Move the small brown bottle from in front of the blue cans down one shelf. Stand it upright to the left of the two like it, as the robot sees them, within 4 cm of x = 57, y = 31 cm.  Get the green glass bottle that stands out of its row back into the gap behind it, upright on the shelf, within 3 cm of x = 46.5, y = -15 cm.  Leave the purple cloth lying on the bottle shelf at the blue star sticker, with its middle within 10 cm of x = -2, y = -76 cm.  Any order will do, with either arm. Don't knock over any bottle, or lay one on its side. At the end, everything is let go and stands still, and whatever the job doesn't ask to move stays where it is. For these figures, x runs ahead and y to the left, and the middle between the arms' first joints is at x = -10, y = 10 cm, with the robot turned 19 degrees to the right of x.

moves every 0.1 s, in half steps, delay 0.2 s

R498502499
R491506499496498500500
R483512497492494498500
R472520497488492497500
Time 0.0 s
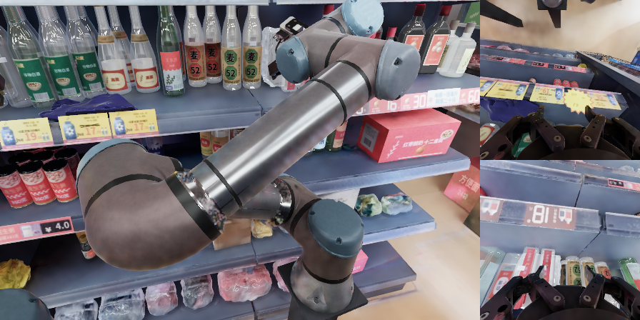C533 R533554445474553580406502467087 L363554382483587546406500466088

R462526498484490495500
R451530500483490494500
R440532506484490492500
R427532512486490492500
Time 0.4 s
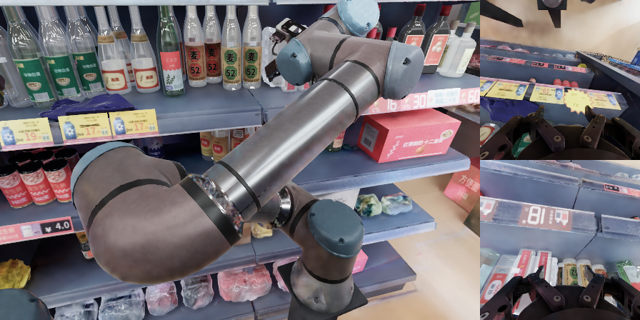C533 R529556445472557577407502464087 L363554382483587546406500466088

R415528516491492492500
R400520521494494494500
R388512523501496498500
R374504522506500501500
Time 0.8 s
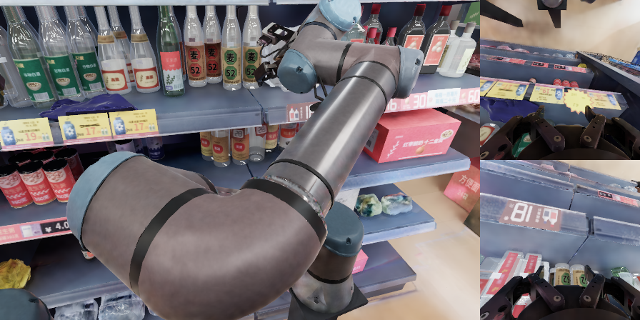C533 R521559446471563572408503460087 L363554382483587546406500466088

R364496515512500507500
R357488508516502512500
R356482498518502516500
R362480488519502519500
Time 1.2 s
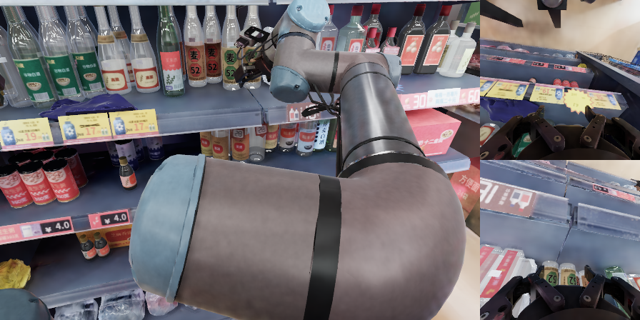C533 R507560448470562573409504459087 L363554382483587546406500466088

R375480482516500519500
R395482480514500520500
R422486483509500515500
R449490488505500510500
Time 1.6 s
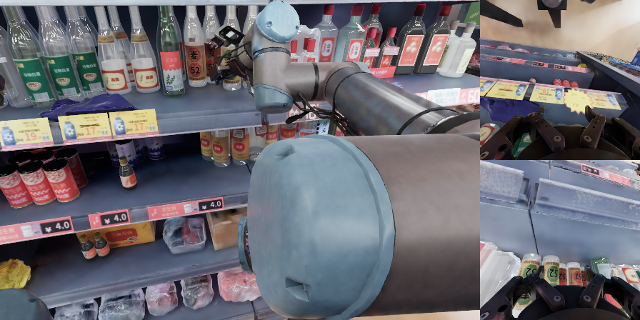C533 R491558447467554577408501460087 L363554382483587546406500466088

R472494492503500507500
R486498496
R494500499
hold
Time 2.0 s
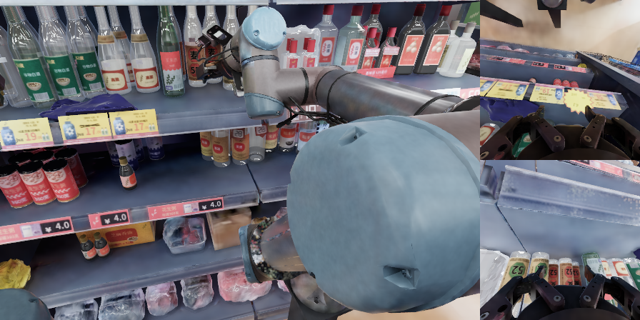C533 R483556446464550579408497460087 L363554382483587546406500466088

hold
hold
hold
R497500501
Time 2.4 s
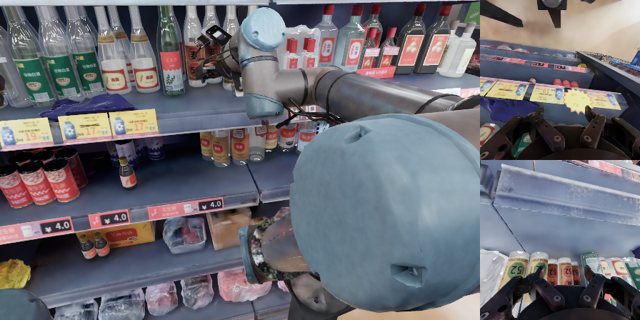C533 R483556446464550579408497460087 L363554382483587546406500466088

R487496502504502498500
R470488503509504496500
R450480502515506495500
R427468500522508495500
R407460490527510498500
R392456476529510502500
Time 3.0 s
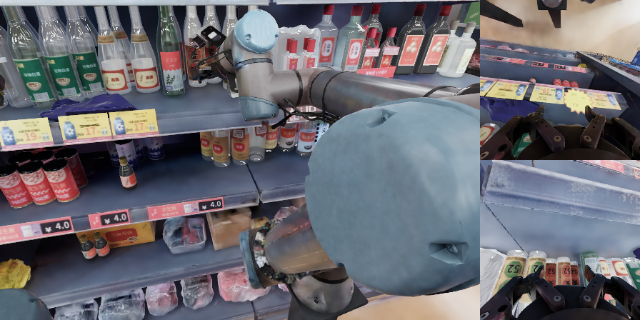C533 R480556446465548581408499461087 L363554382483587546406500466088

R384452460533512508500
R383454445532512513500
R391458436528510515500
R407466434525508517500
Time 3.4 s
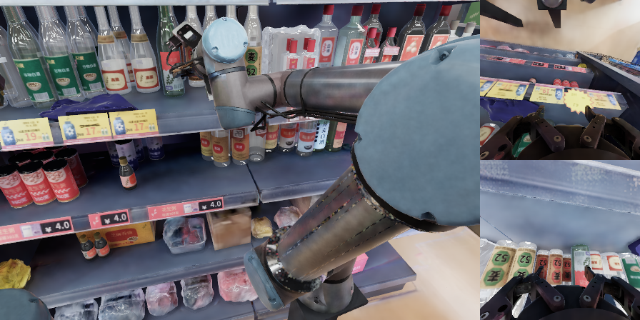C533 R468551444469538587406504465087 L363554382483587546406500466088

R431474444518506513500
R457482460513504510500
R475488475507502507500
R487492487
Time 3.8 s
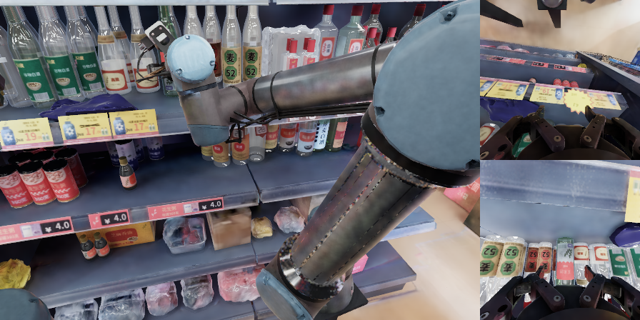C533 R456548437471527592405502469087 L363554382483587546406500466088

R494494494
R497496498
R498496499
hold
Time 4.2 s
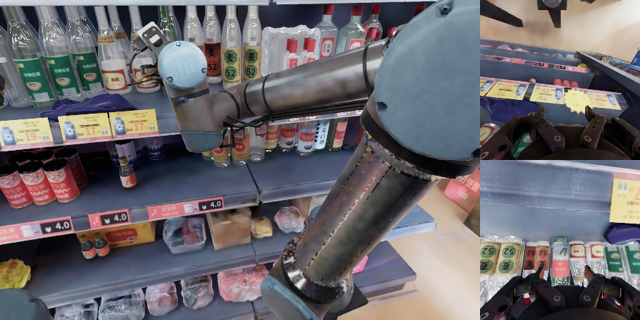C533 R454547434471524592405500470087 L363554382483587546406500466088

hold
hold
hold
hold
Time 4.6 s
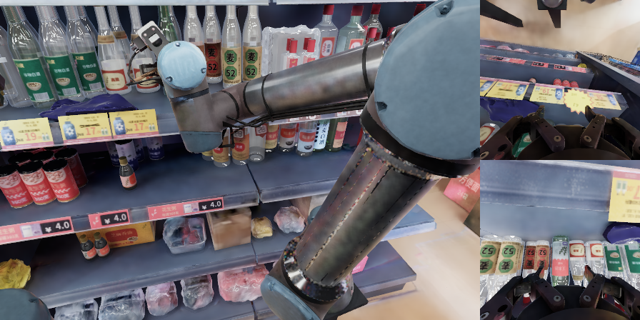C533 R454546434470524592405500470087 L363554382483587546406500466088

hold
R481498554
R451498660
R442500718
R452502693
R470504641
R485504582
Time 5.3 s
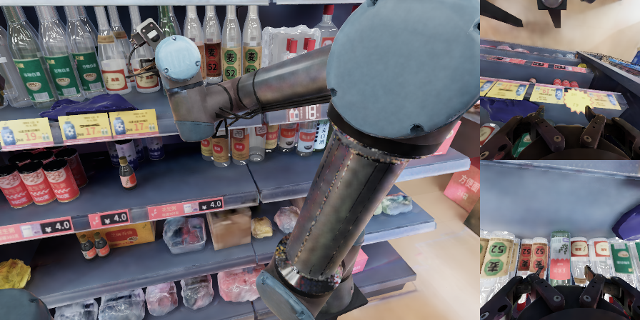C533 R449546448471524592405500470087 L363554382483587546406500466088

R494502541
R497502520
R499500509
R500500500
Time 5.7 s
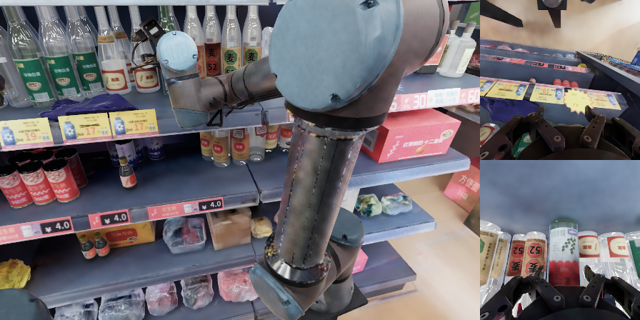C533 R447546461471524592405500470087 L363554382483587546406500466088

R500500496
R500500493
R501500491
R500500493
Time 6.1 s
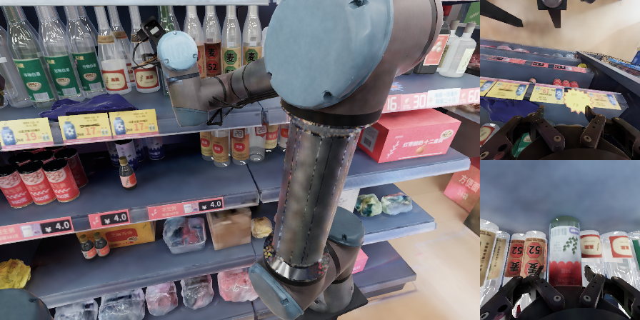C533 R446546463470524592405500470087 L363554382483587546406500466088

R501500494
hold
hold
hold
hold
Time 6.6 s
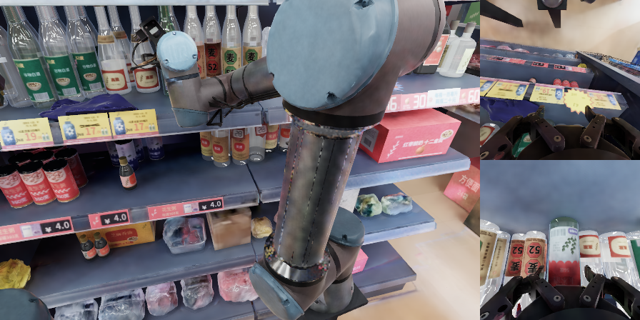C533 R446546462470524592405500470087 L363554382483587546406500466088

hold
R501500503500500500460
R501500503500500500460
R501498503500500500460
hold
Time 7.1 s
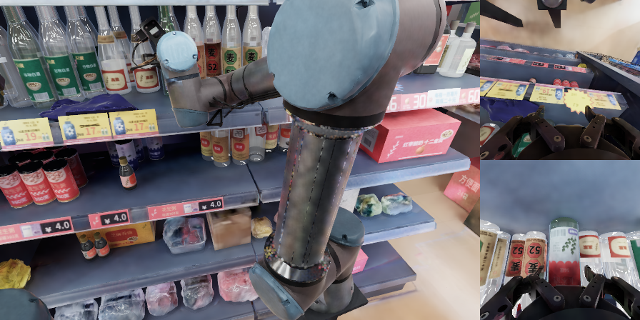C533 R446546462471524592405500470087 L363554382483587546406500466088

R500498500500500500460
R498498499500500500460
R498496499500500500460
R498496499500500500460
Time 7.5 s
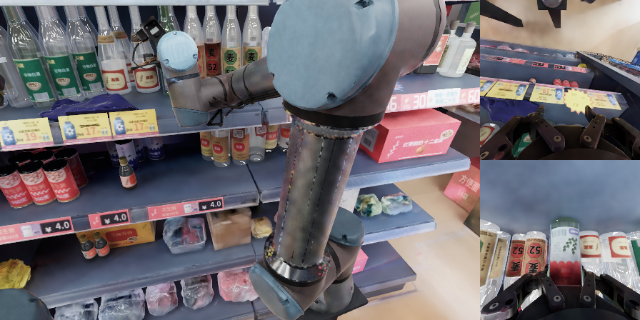C533 R447546462471524592405500470065 L363554382483587546406500466088

R499490502
R500482504500502500490
R501482514500506500490
R500484523500510500490
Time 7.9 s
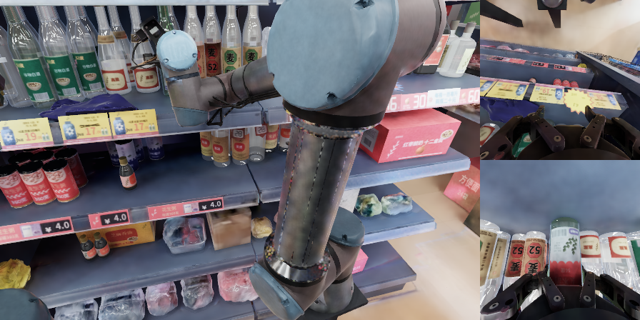C533 R446546462471525592405500470065 L363554382483587546406500466088

R498490534500512500490
R497496540500512500490
R494498544502510501490
R493498545502508501490
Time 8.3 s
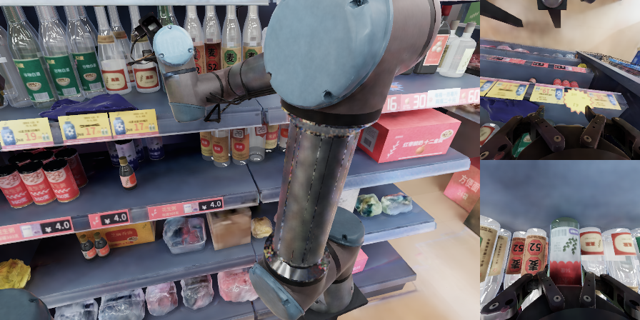C533 R446545464474525593404500473065 L363554382483587546406500466088

R491498546
R491498549
R490498548
R490498548
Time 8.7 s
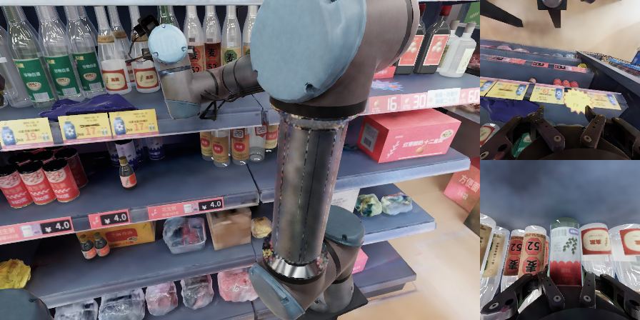C533 R445545470477525594403501476065 L363554382483587546406500466088

R491504537
R495510527
R497510517
R499508509
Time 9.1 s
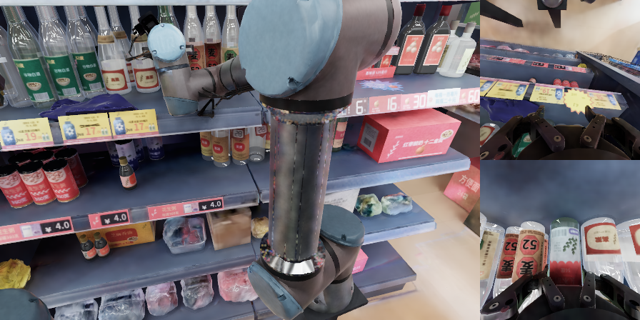C533 R444545475477525594403500477065 L363554382483587546406500466088

R500506504500500500514
R501504503500500500507
R501502503500500500507
R500502500500500500507
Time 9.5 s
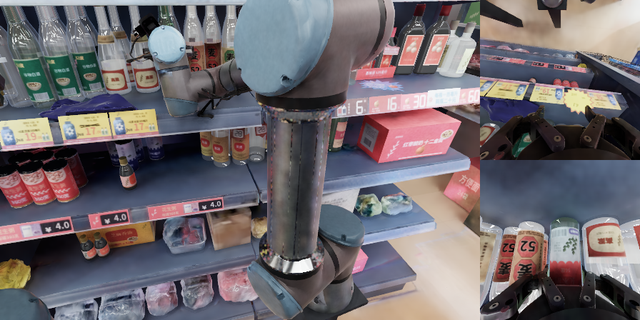C533 R444546476478524594403500477065 L363554382483587546406500466088

R505486480508500502507
R511472460514500504500
R514460443520500505500
R518450429525500506500
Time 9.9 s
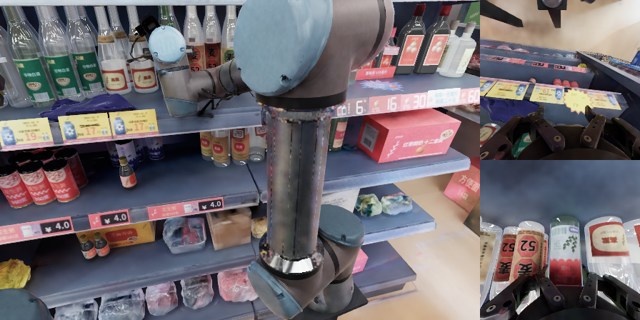C533 R444545476477523595403500477072 L363554382483587546406500466088

R514460443518500504500
R511472460512500503500
R507484476506500501500
R506492487
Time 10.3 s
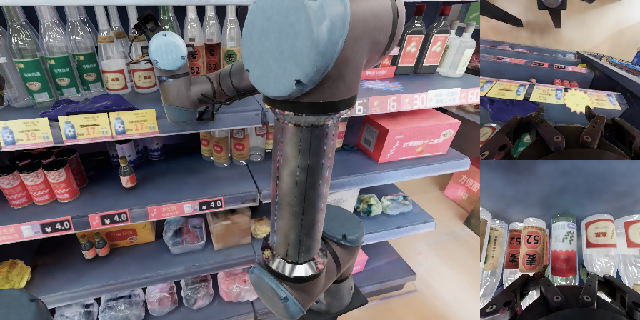C533 R445540469477515596403500477072 L363554382483587546406500466088

R502498492
R502500497
hold
hold
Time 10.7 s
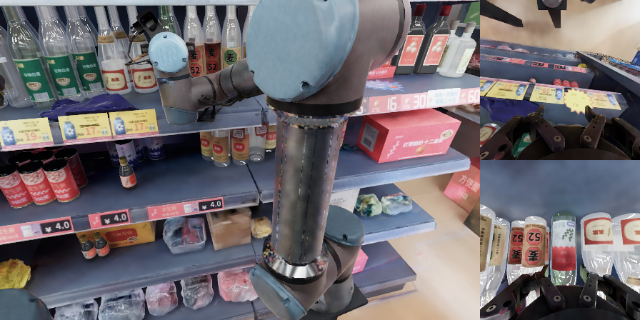C533 R446539467477513596403500477072 L363554382483587546406500466088

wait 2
R493506489
R478518456492498502500
R454538406484494504500
R435558345475492506500
R425576285468490506500
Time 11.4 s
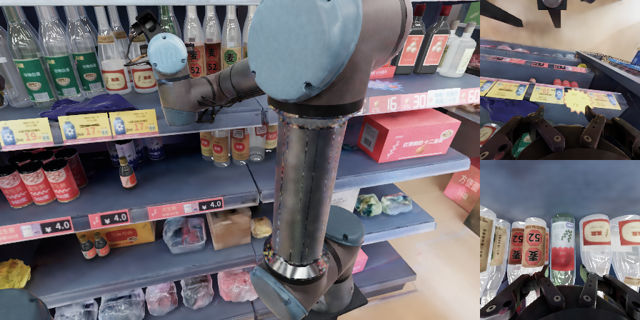C533 R445539465477513596403500476072 L363554382483587546406500466088

R440564318475492503500
R450572282473492502500
R466574257473490498500
R478560302480492497500
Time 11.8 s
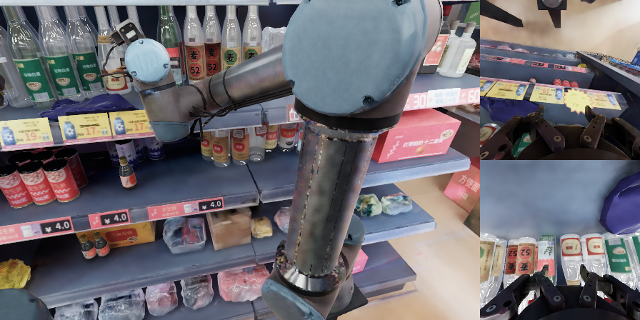C533 R437547444473523593404495473072 L363554382483587546406500466088

R494562276482492496500
R512558266487492494500
R529556257490490494500
R541548267494490494500
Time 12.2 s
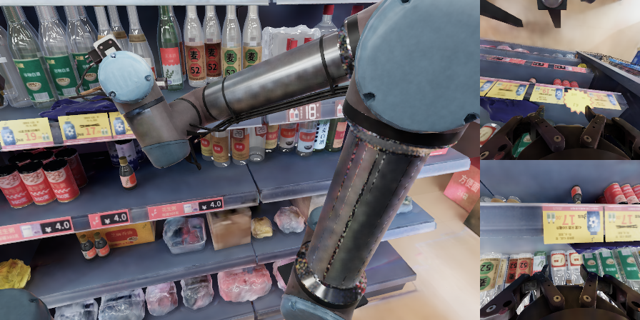C533 R434555418470532590405493470072 L363554382483587546406500466088

R547538301499490495500
R541526352500492496500
R531516404502494497500
R519508446
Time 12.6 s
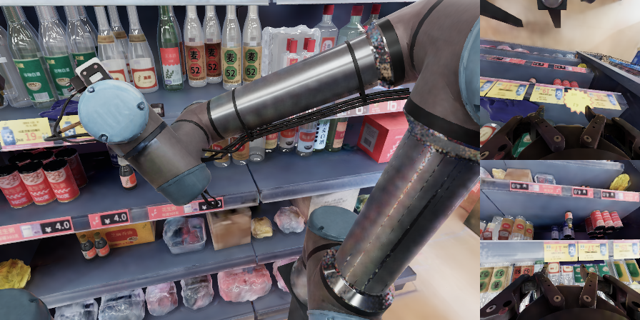C533 R437561390467536587406494467072 L363554382483587546406500466088

R511504471
R506502487
R501502494
hold
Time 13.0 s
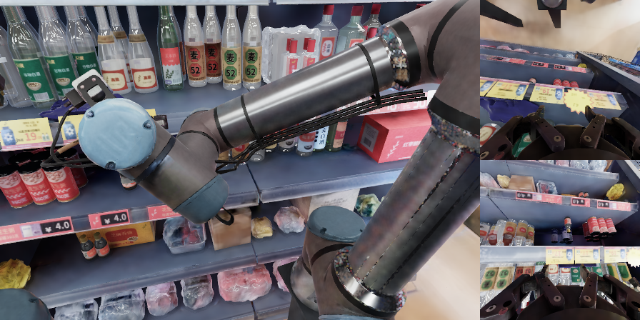C533 R440562381466536587406495465072 L363554382483587546406500466088

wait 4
R493506503
R479520511
R457542521
R433570536498500499500
